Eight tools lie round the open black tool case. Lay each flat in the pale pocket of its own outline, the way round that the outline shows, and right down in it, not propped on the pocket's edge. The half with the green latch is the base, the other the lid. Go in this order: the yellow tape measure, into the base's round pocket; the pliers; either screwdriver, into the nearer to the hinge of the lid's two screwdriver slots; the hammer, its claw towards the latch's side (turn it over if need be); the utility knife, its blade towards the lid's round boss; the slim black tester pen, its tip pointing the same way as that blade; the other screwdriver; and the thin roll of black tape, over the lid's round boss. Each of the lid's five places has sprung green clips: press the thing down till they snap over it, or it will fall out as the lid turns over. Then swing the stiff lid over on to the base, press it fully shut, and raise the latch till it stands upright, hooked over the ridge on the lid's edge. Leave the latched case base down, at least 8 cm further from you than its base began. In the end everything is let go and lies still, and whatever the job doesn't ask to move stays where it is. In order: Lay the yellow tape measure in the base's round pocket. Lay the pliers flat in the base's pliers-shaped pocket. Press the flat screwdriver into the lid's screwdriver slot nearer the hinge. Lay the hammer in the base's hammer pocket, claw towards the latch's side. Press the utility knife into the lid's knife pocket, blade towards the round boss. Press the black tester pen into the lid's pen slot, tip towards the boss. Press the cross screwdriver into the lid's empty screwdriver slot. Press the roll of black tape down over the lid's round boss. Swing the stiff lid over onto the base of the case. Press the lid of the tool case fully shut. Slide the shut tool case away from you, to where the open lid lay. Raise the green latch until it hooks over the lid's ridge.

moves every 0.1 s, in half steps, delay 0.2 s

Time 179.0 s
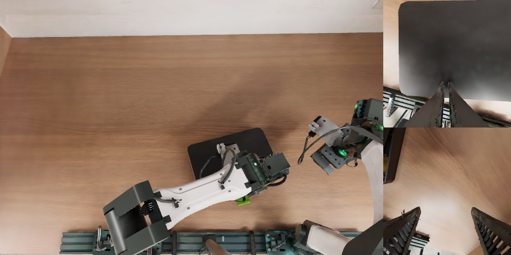C569 R597694304506598517575484564094 L524699283491598517596504527008

L510536481493498495500
L510522487494498497500
L509510489
L517496488494500495500
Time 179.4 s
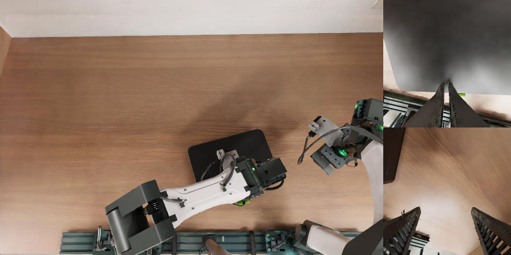C569 R597694304506598517575484564094 L526705280494599513596502528008

L526484487491498493500
L537478478487498492530
L541474473485496494530
L551482462485498494540
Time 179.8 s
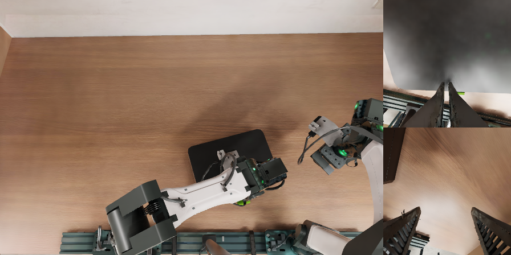C569 R597694304506598517575484564094 L527705279496599510596501528016

L556492454485500492529
L551496456489500493524
L541496462491500495511
L527494477494498495505
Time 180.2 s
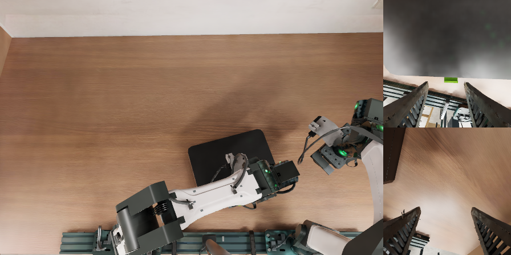C569 R597694304506598517575484564094 L533703274497600504596502528068

L519492488496498496500
L513492493
L513492495
L513494495
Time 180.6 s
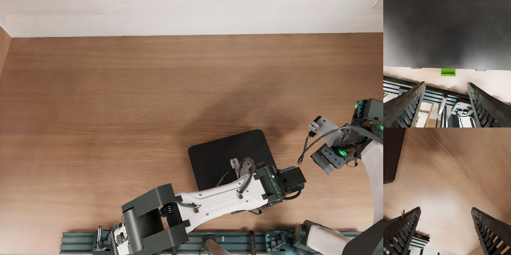C569 R597694304506598517575484564094 L536703270498600501596502527075

L513494495
L510494497
L506498499
hold
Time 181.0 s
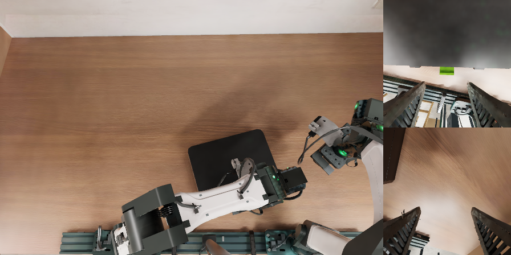C569 R597694304506598517575484564094 L537702270499600501596501528075

hold
hold
hold
hold
